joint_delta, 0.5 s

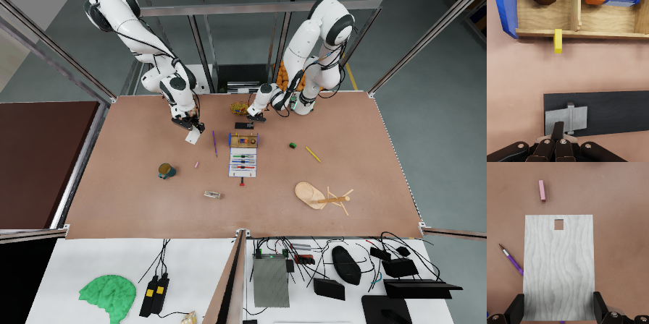R joints 47 -20 -10 -149 -12 129 71, 337 -296 213, 8 -9 -99, -43 -90 5, 73. L joints -53 10 -15 -152 -13 170 -54, 168 88 52, -2 -21 -98, -4 -98 21, 0. Camera 859 38 1039, -33 -2 -94, 0 100 -2

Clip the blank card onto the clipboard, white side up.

R579459494503543485279483
